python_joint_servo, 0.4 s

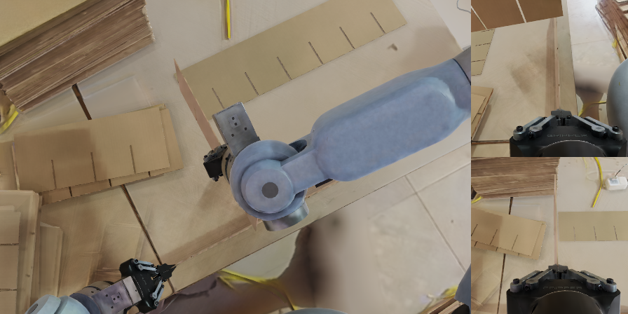R joints 49 51 -82 127 156 3 74, 434 -89 286, 47 -1 -88, -1 -100 0, 2. L joints 6 -22 60 -120 -26 21 25, 326 70 119, 15 -60 -78, -98 1 -19, 2. Camera 122 49 1292, 27 -14 -95, -47 -88 0
right.servo_j([0.858, 0.887, -1.430, 2.215, 2.721, 0.061, 1.284])
right.gripper.move(0.002)
left.servo_j([0.096, -0.392, 1.050, -2.089, -0.449, 0.362, 0.440])
left.gripper.move(0.002)

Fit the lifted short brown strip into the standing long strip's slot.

right.servo_j([0.831, 1.015, -1.410, 2.263, 2.737, 0.225, 1.342])
right.gripper.move(0.000)
left.servo_j([0.046, -0.526, 0.987, -1.909, -0.586, 0.423, 0.655])
left.gripper.move(0.000)
